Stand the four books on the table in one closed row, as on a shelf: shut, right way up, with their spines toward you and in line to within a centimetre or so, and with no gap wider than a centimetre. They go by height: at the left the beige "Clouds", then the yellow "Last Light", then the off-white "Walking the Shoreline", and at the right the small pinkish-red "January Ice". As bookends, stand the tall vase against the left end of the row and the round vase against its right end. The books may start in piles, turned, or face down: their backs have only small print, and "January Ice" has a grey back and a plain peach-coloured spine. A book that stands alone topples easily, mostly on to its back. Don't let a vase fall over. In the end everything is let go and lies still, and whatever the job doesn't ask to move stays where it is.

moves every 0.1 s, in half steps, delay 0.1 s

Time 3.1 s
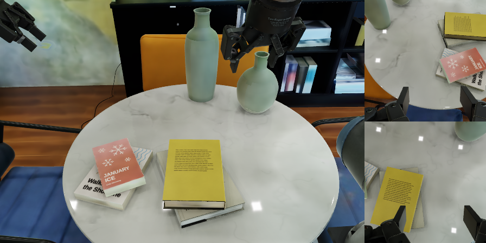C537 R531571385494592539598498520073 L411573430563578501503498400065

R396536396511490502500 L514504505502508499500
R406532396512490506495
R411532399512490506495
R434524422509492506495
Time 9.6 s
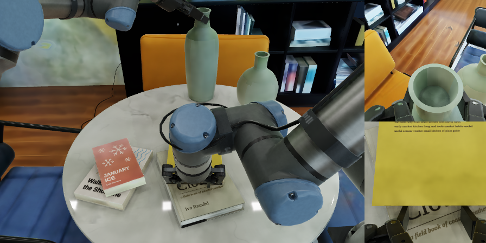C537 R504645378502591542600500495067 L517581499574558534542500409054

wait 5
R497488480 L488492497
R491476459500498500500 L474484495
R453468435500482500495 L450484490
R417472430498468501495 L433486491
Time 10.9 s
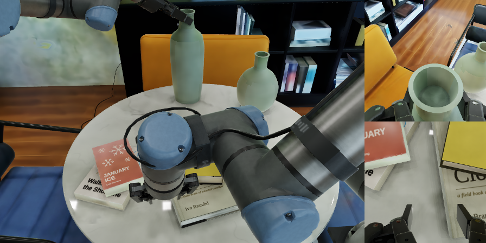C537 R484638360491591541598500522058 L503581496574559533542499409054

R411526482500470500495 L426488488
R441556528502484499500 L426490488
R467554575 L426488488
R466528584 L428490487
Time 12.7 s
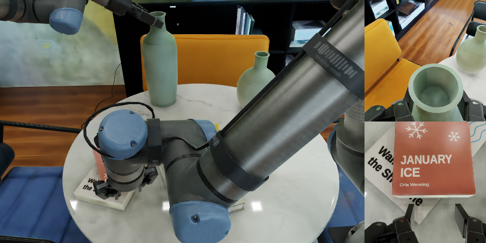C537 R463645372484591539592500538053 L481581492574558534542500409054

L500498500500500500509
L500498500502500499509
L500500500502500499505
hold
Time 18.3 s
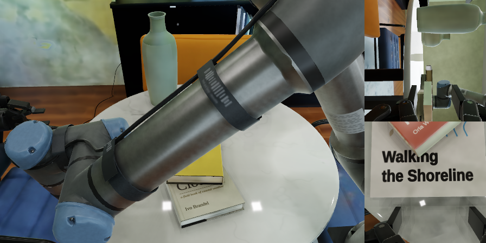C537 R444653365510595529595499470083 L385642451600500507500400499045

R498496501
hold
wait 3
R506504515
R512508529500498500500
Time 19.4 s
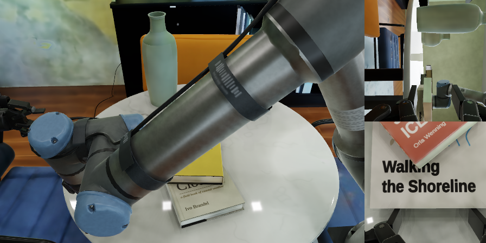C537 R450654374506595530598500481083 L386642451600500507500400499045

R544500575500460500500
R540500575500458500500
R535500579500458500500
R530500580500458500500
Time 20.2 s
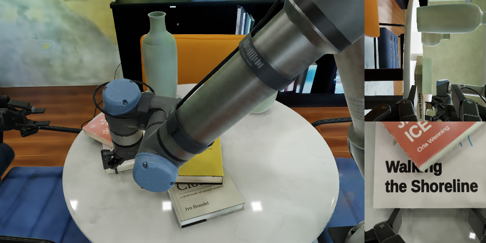C537 R462653402490595529595500532083 L386642451600500507500400499045

R504504585502458499500
R497504585500458500500
R488502584500460500500
R485504586500460500500
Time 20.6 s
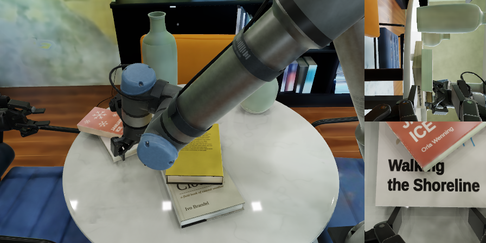C537 R462653417483595526583500555083 L386642451600500507500400499045

R468504577500472500500
R456504571499486498500
R451504555
R459504549
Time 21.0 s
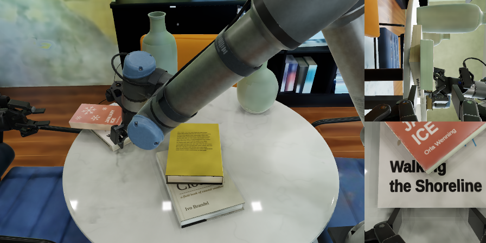C537 R456653431479595523574500567083 L386642451600500507500400499045

R488484514
R513464488
R529424468
R523396470
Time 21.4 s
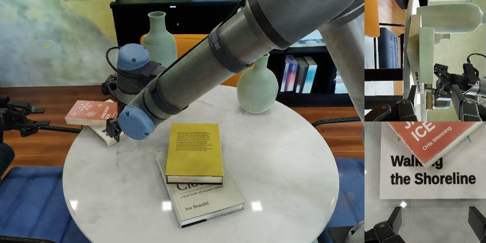C537 R455649434480595523574500567083 L386642451600500507500400499045

R514400479
R511424484
R504466492
R501484494
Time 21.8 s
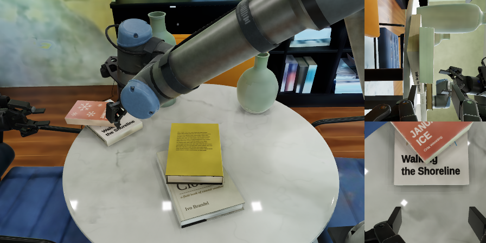C537 R458633430480595523574500567083 L386642451600500507500400499045

hold
hold
L524504505
L547508509502504499500
L567508512
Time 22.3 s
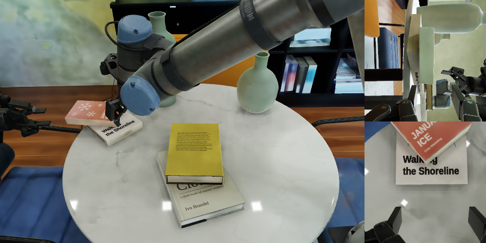C537 R458632430480595523574500567083 L388642452600500507500400499045

L568508511503504500500
L569506508
L568504506
L558500504
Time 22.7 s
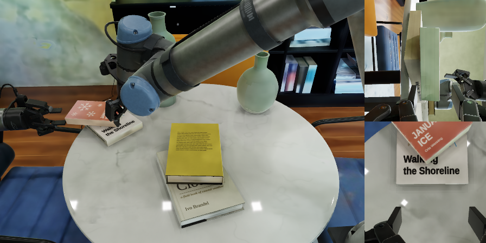C537 R458632430480595523574500567083 L400644453600500505500400498045

L552500503
L531500501
L514502502
hold
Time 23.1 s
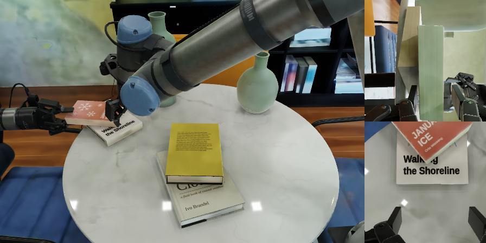C537 R458632430480595523574500567083 L408644454600500505500400498045

hold
L498500501500500500460
L498500501500500500460
L498500501500500500460
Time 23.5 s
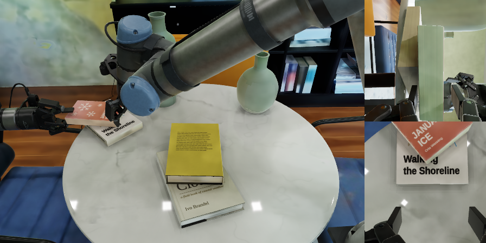C537 R458632430480595523574500567083 L408644454600500505500400498036

L500500500499500498471
L500500500499500498471
L500502500500500500471
hold
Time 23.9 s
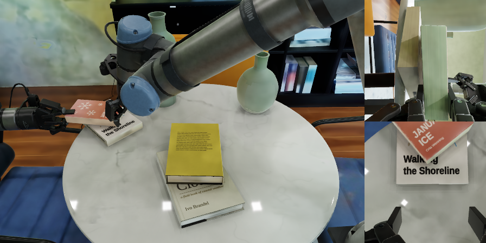C537 R458632430480595523574500567083 L408644454600500505500400498028

hold
hold
hold
hold
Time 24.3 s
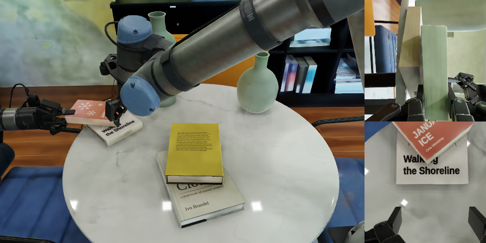C537 R458632430480595523574500567083 L408644454600500505500400498028

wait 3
R526494501495494504500 L500478500
R550488500490488507500 L500458500
R594474502485478516500 L515426481496510501490
R615464503484472522500 L531414461493520500490
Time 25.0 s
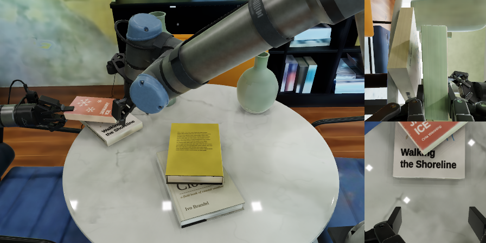C537 R463632429476595518570504571083 L408639454600500505500400498028

R639458505486468531500 L559406432487538510490
R642458505491466534500 L572410420485548516490
R646458504499466541500 L585408413482556529490
R644458504504466542500 L584406416483556533490
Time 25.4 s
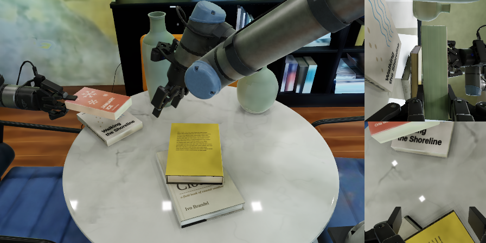C537 R487626430457590504553522582083 L418623442598506481508400505028

R645458503512468546500 L587402429484556545490
R644458504518470547500 L587402439486554551490
R646458504527472549500 L588404464492550559490
R645456506535474549500 L586408478497546562490
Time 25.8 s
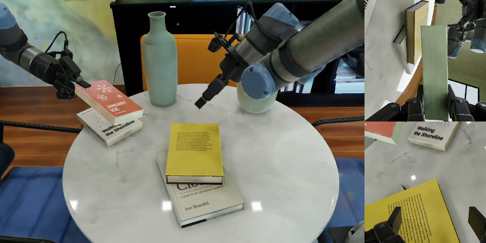C537 R513619430433574499528527592083 L434605430581528448537407507028

R639458505541476547500 L589418505505538569490
R632462505543480543500 L593426520510532573490
R602474505534486532500 L601444544520522573490
R575480503527492522500 L608454556526516571490
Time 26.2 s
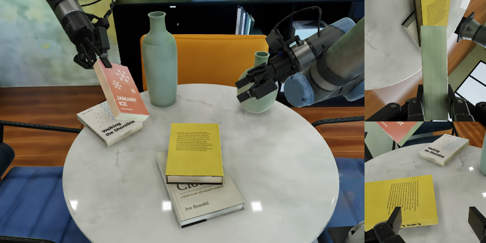C537 R537612431415552503509508599083 L450590431548559434573432491028

R536490501513496510500 L618474569537506565490
R516494501506500505500 L622486575542500561490
L628506576546492551490
L631516574548488544490
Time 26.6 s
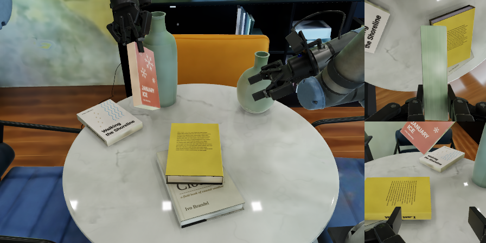C537 R544610431411545505506500600083 L470585444516585450593470477028

L634534564550484533490
L635542558551480527490
L633556547549478518490
L634564541548476514490
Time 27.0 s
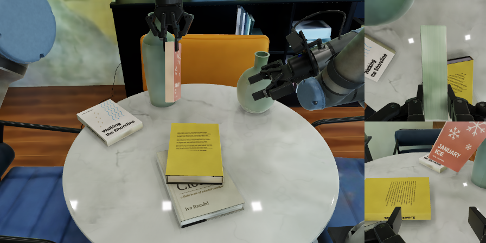C537 R544610431411545505506500600083 L494590455500598480598496482028

L632576525546476505490
L630582519546474501490
L612584515539478495490
L597580525534480495490
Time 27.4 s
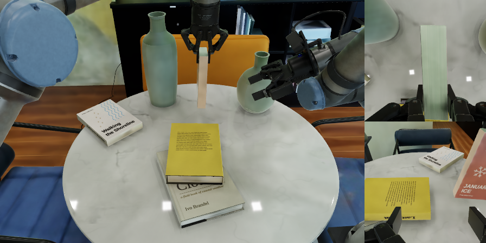C537 R544610431411545505506500600083 L517602461498600509600502498028

L554566535518490497490
L523544543507494500490
L500520530
L498512514
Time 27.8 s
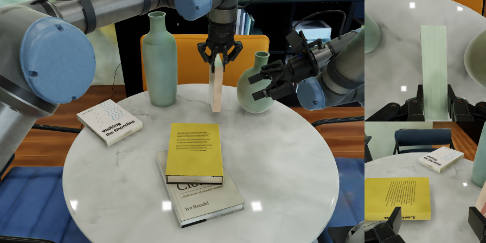C537 R544610431411545505506500600083 L527612467499598521600500505028

L500506500
L500504500
L500506500
L500506500
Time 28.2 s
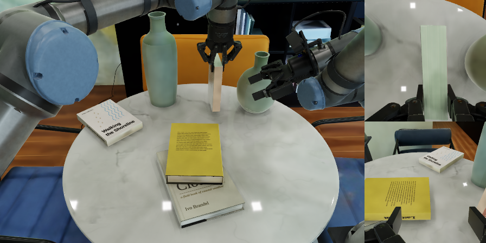C537 R544610431411545505506500600083 L526612468499598520600500505028

hold
hold
hold
hold
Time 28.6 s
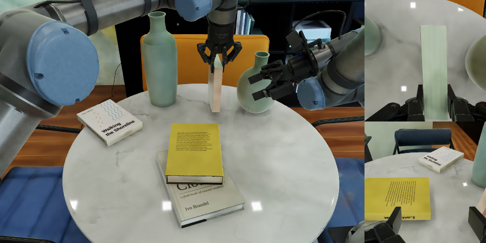C537 R544610431411545505506500600083 L526613468499598520600500505028

L506510498498500497490
L512520499495498494490
L510526500495498494490
L504522502
L500512503
L501504502
